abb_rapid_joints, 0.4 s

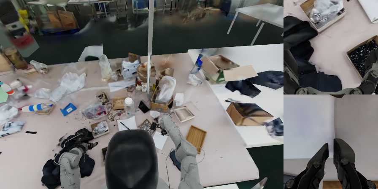R joints -21 -70 26 -36 -47 -43 69, 549 -267 16, 5 -1 -100, 87 -49 5, 8. L joints 88 -74 -112 -117 58 -26 -64, 453 350 190, 77 -20 -61, -27 -96 -2, 120. Camera -62 -44 1230, 68 -3 -73, -8 -100 -3
T_ROB_R: MoveAbsJ [-20.9,-70.1,25.6,-36.5,-46.8,-42.6,68.9], vmax, fine, tool0;
T_ROB_R: g_MoveTo 8.0;
T_ROB_L: MoveAbsJ [88.4,-74.5,-111.6,-116.7,58.0,-25.7,-64.4], vmax, fine, tool0;
T_ROB_L: g_MoveTo 120.2;

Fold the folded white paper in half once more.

T_ROB_R: MoveAbsJ [-18.6,-68.1,25.7,-36.3,-47.2,-44.1,68.2], vmax, fine, tool0;
T_ROB_R: g_MoveTo 0.0;
